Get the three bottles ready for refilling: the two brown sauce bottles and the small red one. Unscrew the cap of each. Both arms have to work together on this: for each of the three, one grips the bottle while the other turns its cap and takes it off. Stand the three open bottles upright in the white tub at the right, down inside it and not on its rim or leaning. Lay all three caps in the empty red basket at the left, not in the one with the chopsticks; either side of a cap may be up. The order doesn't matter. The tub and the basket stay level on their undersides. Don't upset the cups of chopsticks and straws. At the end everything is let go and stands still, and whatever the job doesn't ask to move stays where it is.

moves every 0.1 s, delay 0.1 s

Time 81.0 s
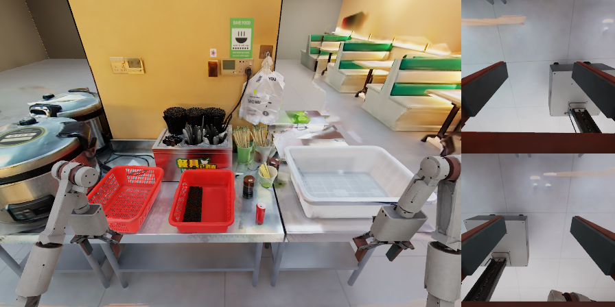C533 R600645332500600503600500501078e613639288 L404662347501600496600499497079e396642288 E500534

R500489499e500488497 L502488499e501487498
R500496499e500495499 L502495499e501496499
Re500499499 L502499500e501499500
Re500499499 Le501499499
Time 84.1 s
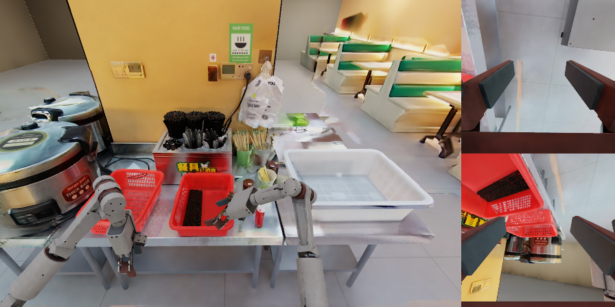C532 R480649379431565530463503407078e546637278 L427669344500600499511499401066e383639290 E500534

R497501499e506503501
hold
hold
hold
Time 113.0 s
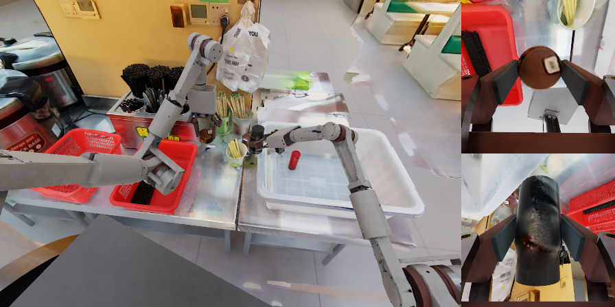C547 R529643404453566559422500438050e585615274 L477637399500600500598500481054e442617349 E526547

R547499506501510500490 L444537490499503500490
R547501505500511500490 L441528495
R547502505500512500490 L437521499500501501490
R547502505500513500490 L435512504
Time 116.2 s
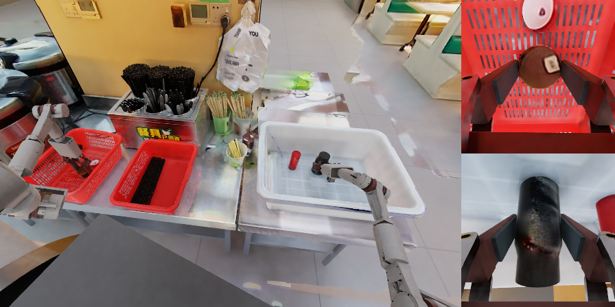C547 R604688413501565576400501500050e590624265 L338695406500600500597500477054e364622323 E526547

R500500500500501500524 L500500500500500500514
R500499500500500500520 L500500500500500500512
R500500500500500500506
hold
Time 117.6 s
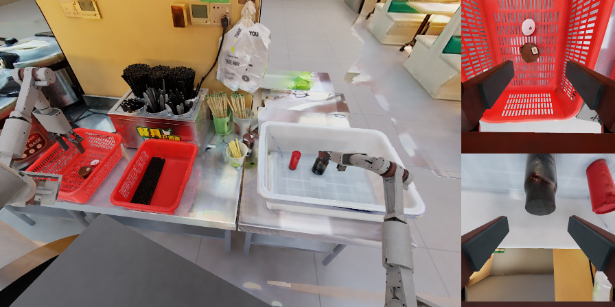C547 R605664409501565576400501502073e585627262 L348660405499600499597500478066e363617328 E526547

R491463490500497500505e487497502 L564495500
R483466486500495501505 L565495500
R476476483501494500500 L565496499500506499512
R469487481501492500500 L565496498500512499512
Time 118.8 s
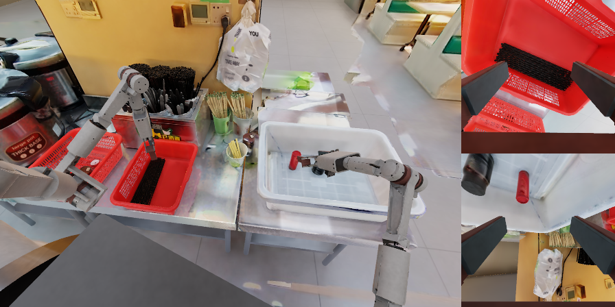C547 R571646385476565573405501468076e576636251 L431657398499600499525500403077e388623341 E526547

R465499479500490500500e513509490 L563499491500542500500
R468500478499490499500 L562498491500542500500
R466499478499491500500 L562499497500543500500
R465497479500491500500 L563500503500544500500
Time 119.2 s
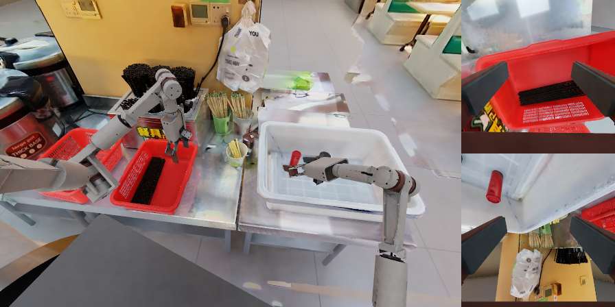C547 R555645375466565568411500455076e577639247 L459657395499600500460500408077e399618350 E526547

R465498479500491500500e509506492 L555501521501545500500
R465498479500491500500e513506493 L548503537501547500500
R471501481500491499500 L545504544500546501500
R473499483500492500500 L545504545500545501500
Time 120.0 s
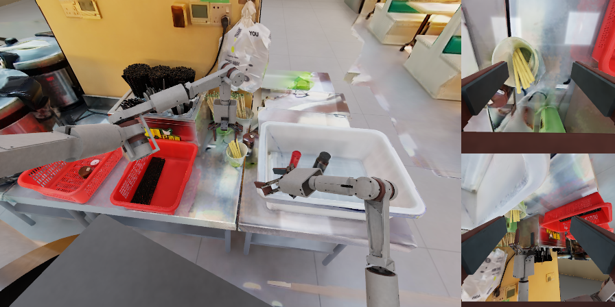C547 R529644360450565557424499435076e578642243 L499663422500600500400500508077e432593367 E526547

R494500496 L511506508
R498499499 L503501501
hold
hold
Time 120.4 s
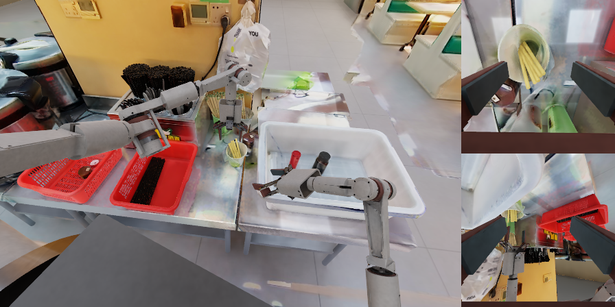C547 R528644359450565557425500433076e580642243 L502665425500600500400500510077e439590367 E526547

hold
B506499498
B511498497
B515497496
B518496496
B519496495
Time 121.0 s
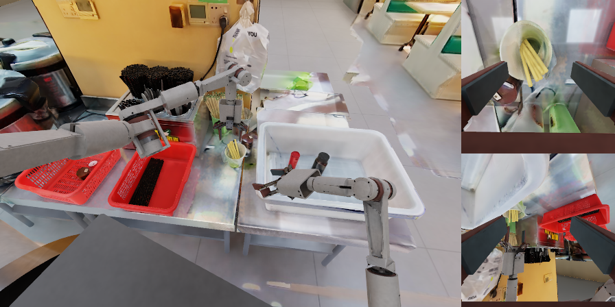C547 R528644359450565557425500433076e580642243 L503665426500600500401500510077e439590367 E526547

B519496495
B519496495
B519496495
B519496495
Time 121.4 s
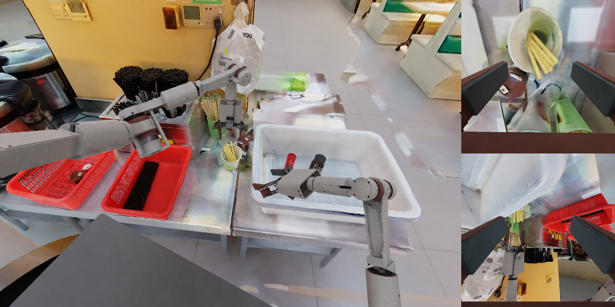C547 R526647359449565556426500432076e579645244 L500668426500600500400500509077e437593366 E526547

B519496495
B519496495
B520496495
B520496495
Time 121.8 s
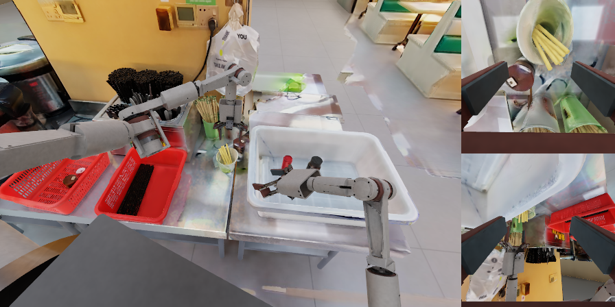C547 R527645358450565557425500433076e578643242 L502666425500600500401500510077e438591366 E526547

B520496495
B519496495
B519496495
B519496494
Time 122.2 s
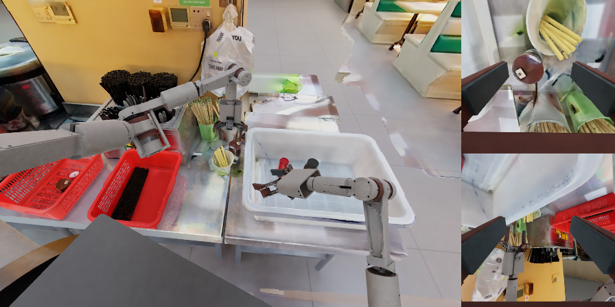C547 R527643363450565557425500434077e578641247 L502665430500600500401500510077e438589372 E526547

B514497496
B510498497
B505498498
hold
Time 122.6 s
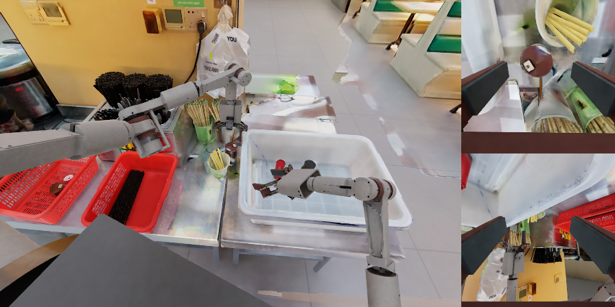C547 R522646360449565556426500433077e575644245 L496667427500600500400500509077e433592367 E526547

hold
hold
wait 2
L499494500501479500500
L497489501501458500500
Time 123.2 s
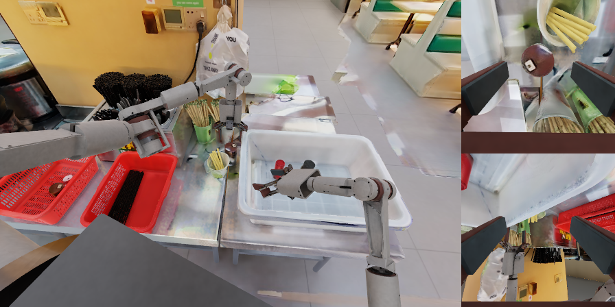C547 R524646362450565557425500434077e576644245 L499667429499600500400499503077e435593370 E526547

L500494501500455499500
L503500500500454499500
L503503499500454500500
L502505499500455500500
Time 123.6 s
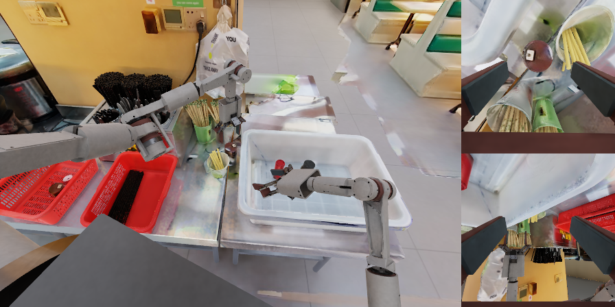C547 R524646362450565557425500434077e576644245 L499665429499600501423500436077e437595368 E526547

L503508499500455499500
L503510499500455499500
L502513498499454500500
L502516498499454500500
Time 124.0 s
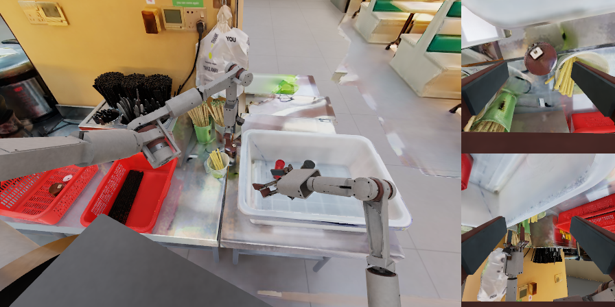C547 R524646362450565557425500434077e576644245 L499668429500600501485501401077e441599365 E526547

L502520499500473500500
L501523499500492500500
L500520499
L500515499
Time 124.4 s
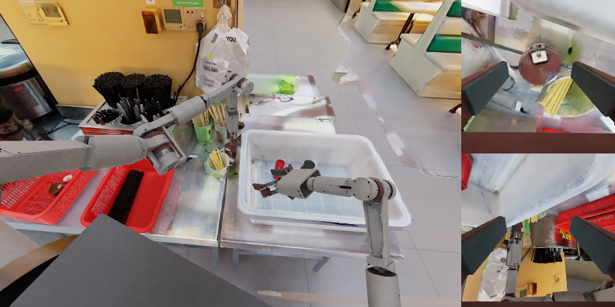C547 R524646362450565557425500434077e576644245 L500677429499600500520501402077e444602363 E526547

L500507499500500500460
L500501499500500500460
L500499500500500500460
L500500500500500500460
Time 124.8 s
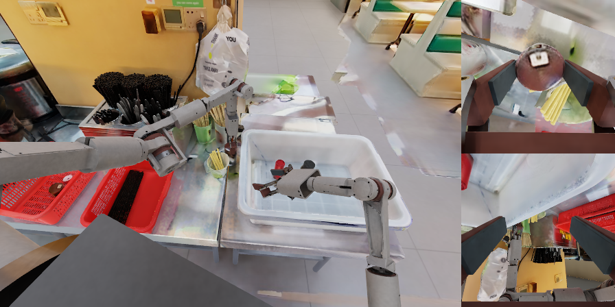C547 R524646362450565557425500434077e576644245 L500680429499600500520501402058e444603362 E526547

L500500500500500500460
L500500500500500500460
L500481500
L500463500
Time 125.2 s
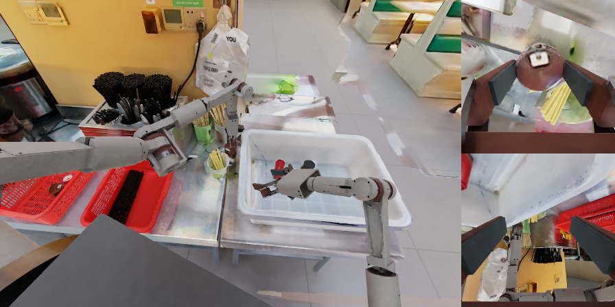C547 R524646362450565557425500434077e576644246 L499679428499600500520500402058e444603363 E526547

L501449502500505499490
Re511500500 L500440501500509499490
Re512500501 L500437500501512500490
L500438498501515500490
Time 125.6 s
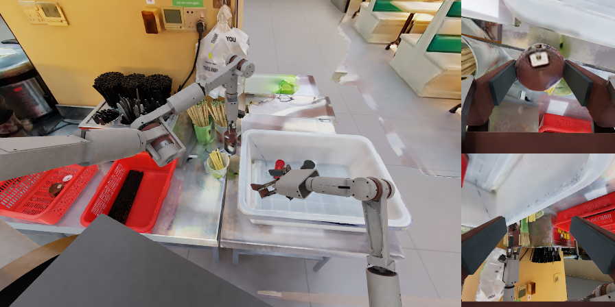C547 R523646361449565556426499433077e577644246 L499657428499600499511499401058e442597366 E526547

L492452478501513499490
L484467459501511499490
R479501509 L479484449500509500490
R458501519501500501500 L478492445500507500490
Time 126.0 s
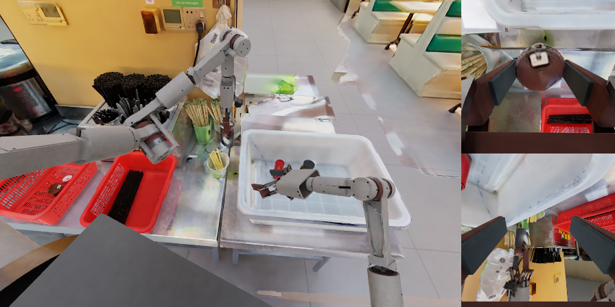C547 R522646362450565557425500433077e577644247 L495638415499600500491500400058e437599366 E526547

R450500521 L481494448500506500490
R450500521 L482495451500505500490e494530483
R459500516 L486496462500504499490e498523485
R468499512 L491497471500503499490
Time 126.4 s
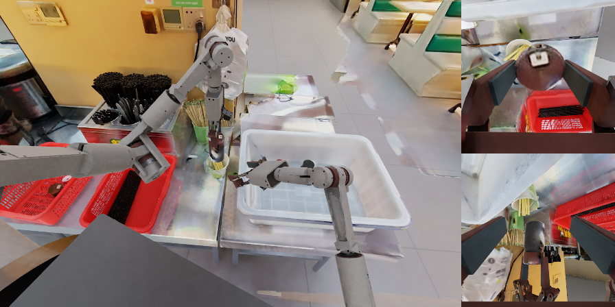C547 R503647371449564557425500433077e567639252 L486635393499600500482500402058e431611361 E526547

R483499507e497494508 L495498485
R495499501e504498503 L499499497
hold
hold
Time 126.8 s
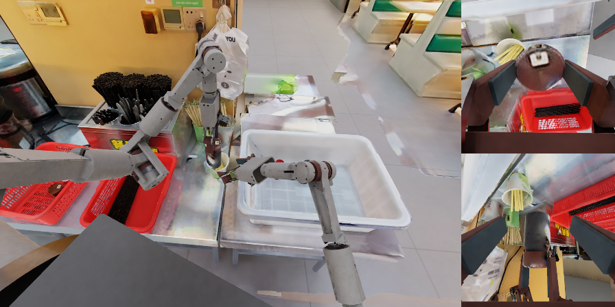C547 R496646373448564557426500433077e564636256 L484635388499600500480499402058e431615358 E526547

hold
R487500516
R473500531
R473499528
R478497522
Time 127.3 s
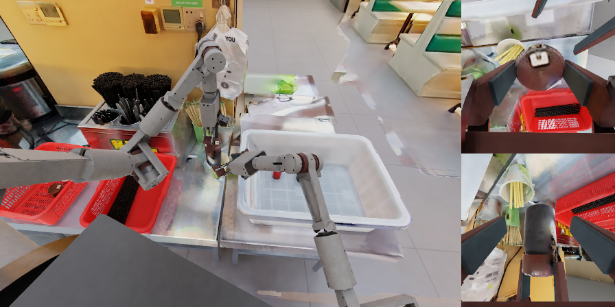C547 R490647382449564557425500433077e562631261 L484635388499600500480499402058e431615358 E526547

R483498516
R489499513
R495499507501499499460
R500499502501499499460
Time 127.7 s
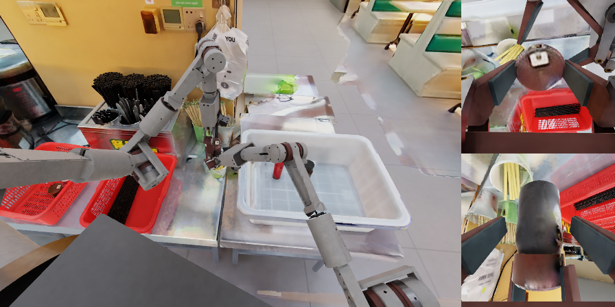C547 R484647388449564557426500433072e564624269 L484635388499600500480499402058e431615358 E526547

R500500500500500500460
R500500500500500500460
R500500500500500500460
R500499500500500500460
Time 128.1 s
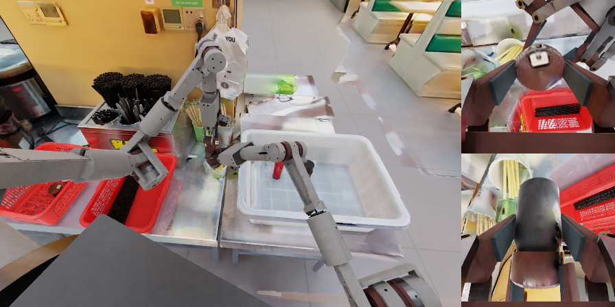C547 R483647388449564557426501433051e564624269 L484635388499600500481500402058e431615358 E526547

L500500500500485500490
L500500500500471500490
L502500499500459500490
L502500499500451500490
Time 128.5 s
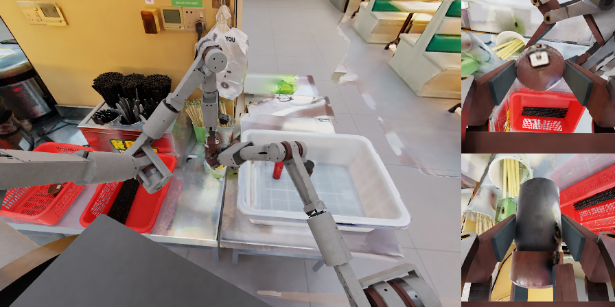C547 R483646388449564557426502432051e564624269 L484635388499600500512500401058e435617356 E526547

L502500498500451499490
L502500498499452499490
L502499499499451499490
L502498499500451499490
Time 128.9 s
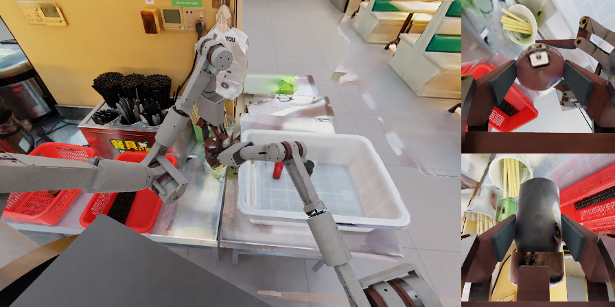C547 R483646389449564557426501433051e564624269 L484634388499600500579501439058e447620348 E526547

L502498498500456500490
L502497498499460500490
L502493499500475499490
L502491499500489499490e502495504
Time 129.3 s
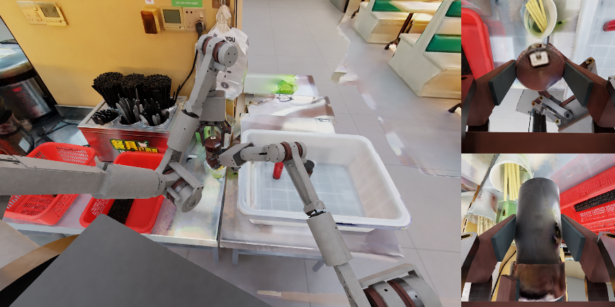C547 R484648388449565557426501433051e564624269 L484633388500600500600500499058e457621343 E526547

L501495500500495500490e497496505
L499498501
hold
hold
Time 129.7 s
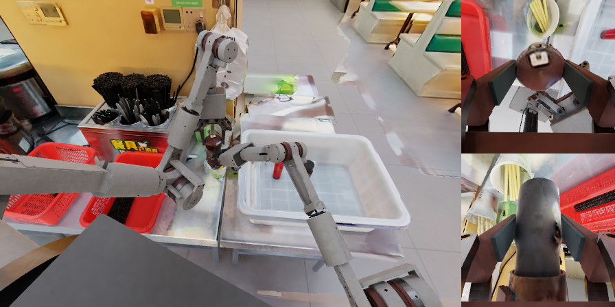C547 R484648388449565557426501433051e564624269 L485631388500600500600500507058e457619344 E526547

L500492500
L500483500
R517498501 L478490501
R534496503 L457501503500502500490
R546496506 L447517500500505500490e456521504
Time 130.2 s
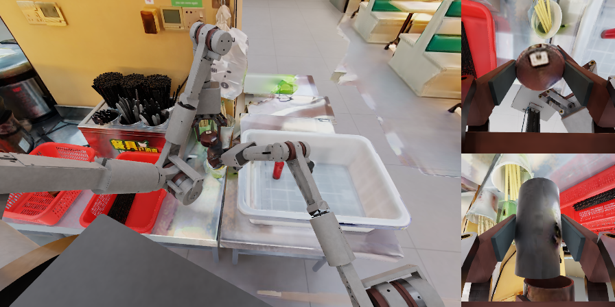C547 R487647388449565556426500432051e567625269 L478627388500600500600500505058e454619345 E526547

R551496506 L445527496500507500490e449529496
R552495506500502500490 L444533494500508501490
R552496506500503500490 L447536493500508500490
R552498506500506500490 L447537492500508500490
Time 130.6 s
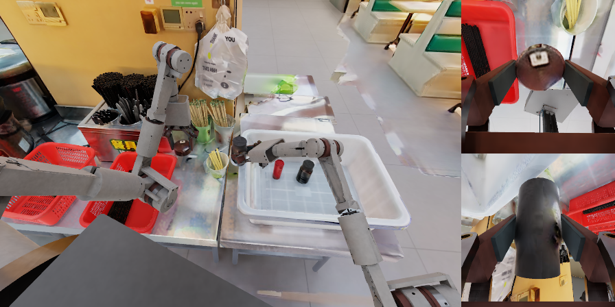C547 R509645390450565557425500434051e578627268 L455639386500600500600500494058e434630343 E526547

R552499505500508500490e514508491 L446537492500508501490
R552500505500510500490e510509489 L442529495500506501490
R551501505500512500490 L438522497499505501490
R551502505500512500490 L436513502e460505486
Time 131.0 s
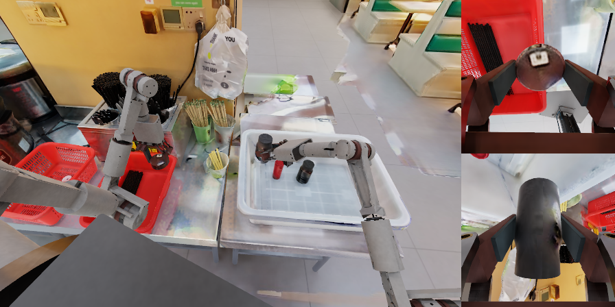C547 R531645393458565563417501444051e585630265 L431653384500600500598500482058e411639334 E526547

R551502505500512500490 L436506505e466501490
R552502505500511500490e497507491 L437503506
R551502505500511500490e490507492 L436502506
R549502504500513501490 L435502506
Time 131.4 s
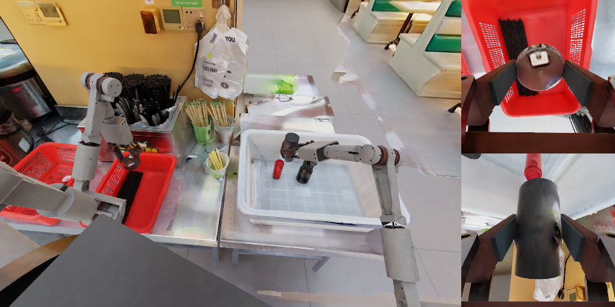C547 R555646395471565570408501460051e588633261 L404655386500600500598500480058e394639330 E526547

R549502504500512500490 L435502506
R551502504500511500490e494501498 L435502506
R552501505500512500490e487501499 L435502505e470490493
R549500505500512501490 L436503499e472491490
